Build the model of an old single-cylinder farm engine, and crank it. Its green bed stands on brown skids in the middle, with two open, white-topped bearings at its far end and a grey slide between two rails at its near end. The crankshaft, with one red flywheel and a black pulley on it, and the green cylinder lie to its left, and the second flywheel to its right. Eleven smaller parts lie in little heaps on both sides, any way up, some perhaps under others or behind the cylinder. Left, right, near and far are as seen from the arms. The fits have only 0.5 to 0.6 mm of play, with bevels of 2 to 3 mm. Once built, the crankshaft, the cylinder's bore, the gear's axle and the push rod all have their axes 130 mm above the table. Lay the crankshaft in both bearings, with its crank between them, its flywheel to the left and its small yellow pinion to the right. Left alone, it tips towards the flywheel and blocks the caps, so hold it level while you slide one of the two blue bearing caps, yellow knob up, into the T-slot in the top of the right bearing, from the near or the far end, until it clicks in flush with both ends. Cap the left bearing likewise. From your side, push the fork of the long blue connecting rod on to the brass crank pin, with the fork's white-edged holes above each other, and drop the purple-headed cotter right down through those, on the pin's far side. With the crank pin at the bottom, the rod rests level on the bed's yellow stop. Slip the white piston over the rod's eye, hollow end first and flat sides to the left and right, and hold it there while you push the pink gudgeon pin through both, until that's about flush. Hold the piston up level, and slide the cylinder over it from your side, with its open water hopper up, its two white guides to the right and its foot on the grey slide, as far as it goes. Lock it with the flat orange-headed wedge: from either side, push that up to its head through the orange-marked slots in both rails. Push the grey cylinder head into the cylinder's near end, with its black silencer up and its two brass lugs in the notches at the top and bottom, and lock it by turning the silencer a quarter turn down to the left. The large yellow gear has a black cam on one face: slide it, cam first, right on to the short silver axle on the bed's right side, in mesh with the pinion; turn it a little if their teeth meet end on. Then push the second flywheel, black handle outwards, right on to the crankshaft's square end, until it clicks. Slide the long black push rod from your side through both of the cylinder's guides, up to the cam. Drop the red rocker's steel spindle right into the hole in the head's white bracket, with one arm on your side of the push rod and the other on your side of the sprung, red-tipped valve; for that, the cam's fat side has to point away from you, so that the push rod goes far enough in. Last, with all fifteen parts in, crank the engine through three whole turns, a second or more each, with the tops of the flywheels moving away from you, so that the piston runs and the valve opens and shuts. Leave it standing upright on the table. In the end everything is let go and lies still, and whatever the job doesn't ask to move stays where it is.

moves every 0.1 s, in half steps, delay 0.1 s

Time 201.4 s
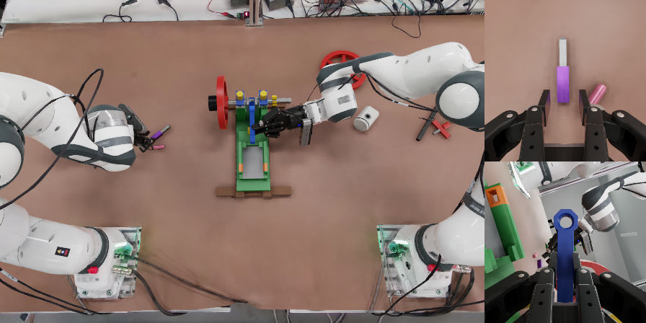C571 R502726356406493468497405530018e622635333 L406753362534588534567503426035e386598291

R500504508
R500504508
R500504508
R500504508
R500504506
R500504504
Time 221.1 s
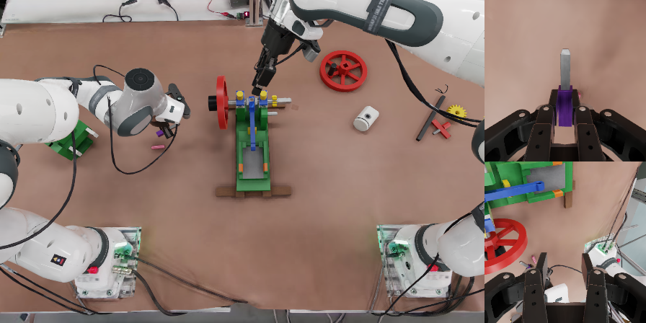C571 R503671359462582456501453412040e613608305 L427738361487599509546514412016e388595281

L550422491519540535490
L548424497519540535490
L548424501519540535490
L548422505521540535490
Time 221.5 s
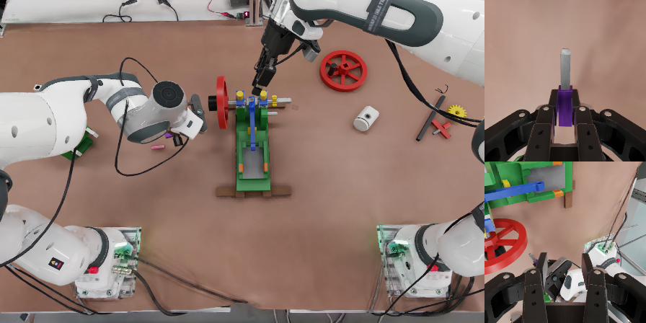C571 R503671359462582456501453412040e613608305 L437732356477596517522522405016e390594275

L548422509523540535490
L546422509523540533490
L548420509525540533490
L548418511525542533490
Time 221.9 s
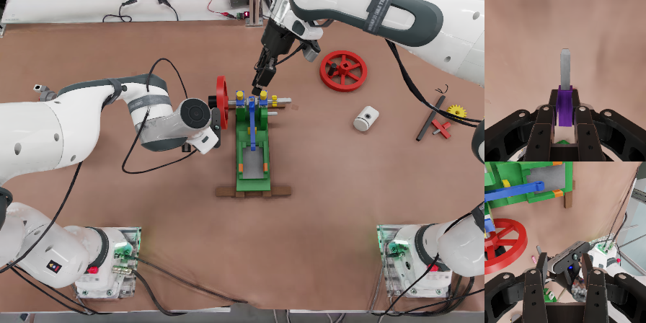C571 R503671359462582456501453412040e613608305 L445727352469591528497529404016e392594273

L550416511525544533490
L554414511525544533490
L556412511525544531490
L558410514525544531490
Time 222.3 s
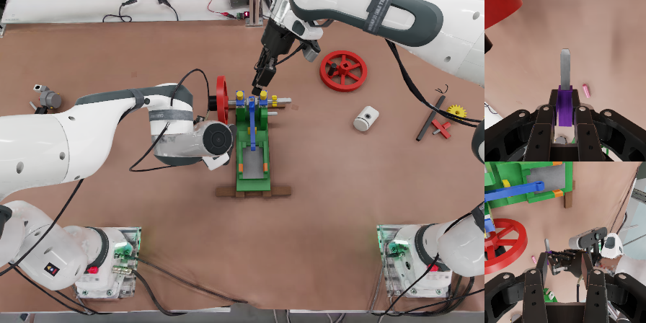C571 R503671359462582456501453412040e613608305 L454721347465584541470532410016e393594270

L560410514525544531490
L562410514525544531490
L564412516525544531490
L566414518525544529490
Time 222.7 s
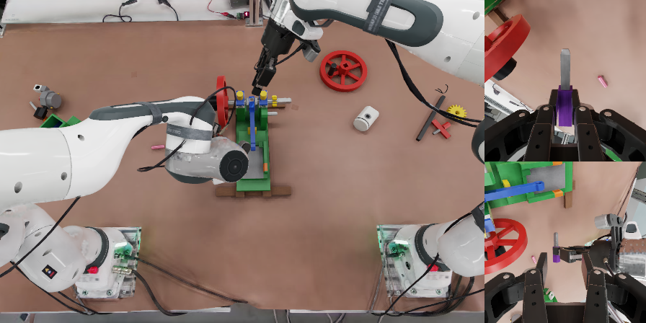C571 R503671359462582456501453412040e613608305 L463714343465576554446530422016e395594268

L563416520527544529490
L563420520527544529490
L563420520525544529490
L565422520525544527490
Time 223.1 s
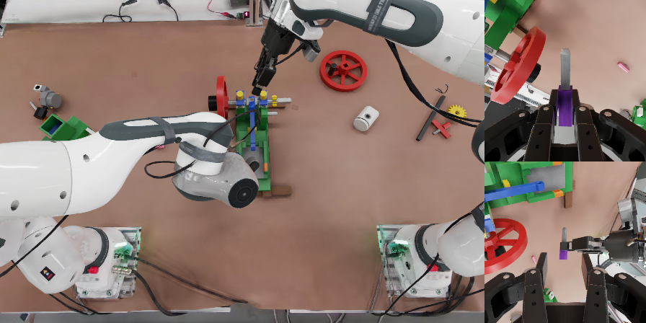C571 R503671359462582456501453412040e613608305 L470708341469568567425525439016e396594266

L569418522525544527490
L571416522525544527490
L575414522525544527490
L579410524527544525490
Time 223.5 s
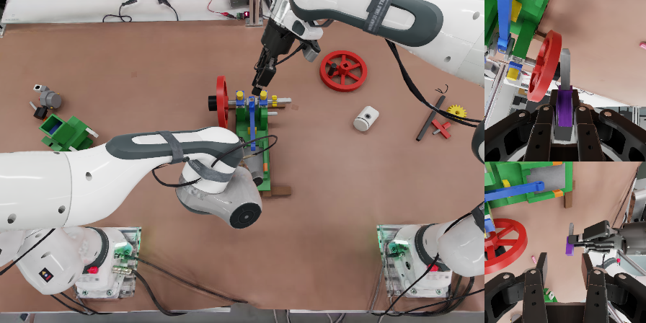C571 R503671359462582456501453412040e613608305 L479702339478561576409516461016e396594265

L583406526527544525490
L589402528527544523490
L593398542525542523490
L597396555525542521490
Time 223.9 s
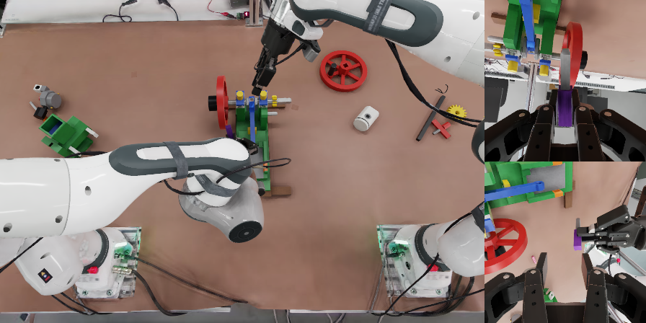C571 R503671359462582456501453412040e613608305 L490694339490553584401503487016e396594264

L582410566522532513490
L562426572518520506490
L544440575514510502490
L536448573514506500490
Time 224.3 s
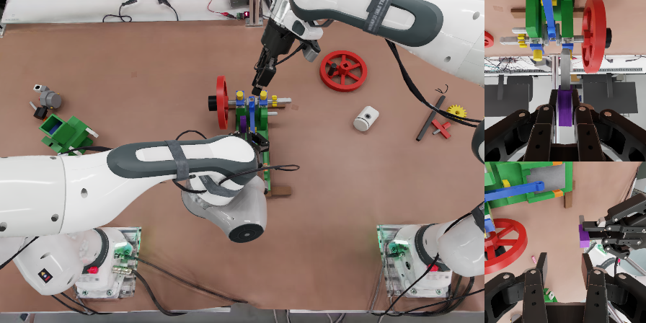C571 R503671359462582456501453412040e613608305 L496688343496550587400497498016e396594264

L534454563512504498490
L532456557512504496490
L533456553512504494490
L531454555514502494490
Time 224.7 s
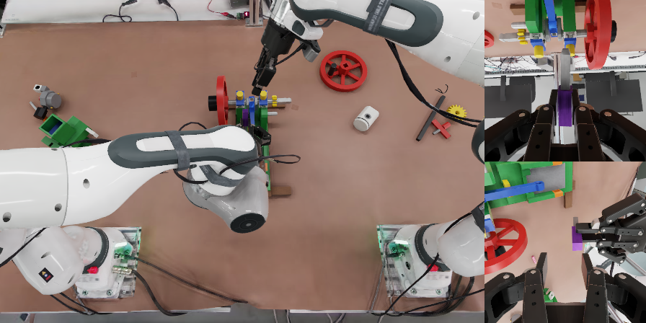C571 R503671359462582456501453412040e613608305 L497688347497550587400496499016e397594266

L530452557514502494490
L530452559514502494490
L529454553512502494490
L527456549512500496490
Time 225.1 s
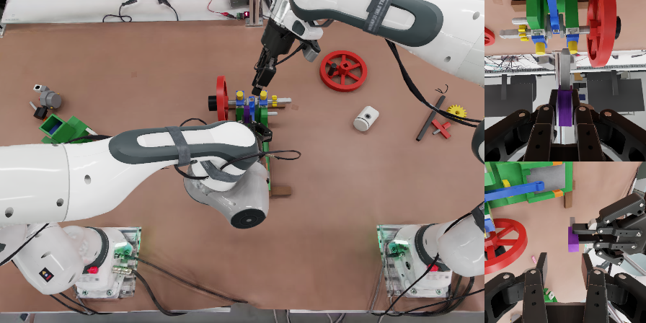C571 R503671359462582456501453412040e613608305 L498687349498550587400496499016e397594266

L525456543512500496490
L525458541512500496490
L523458539512500494490
L521458539514500494490
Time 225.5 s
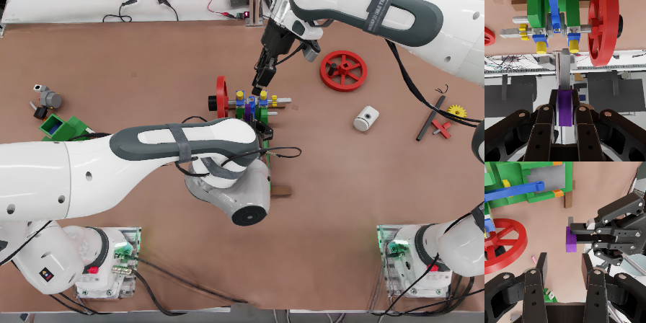C571 R503671359462582456501453412040e613608305 L499686350498549587400496500016e398594267

L521458539514500494490
L521458539514500494490
L521458539514500494490
L521458539514500494490
L517464534512498494490
L513474522508498496490
L508488510
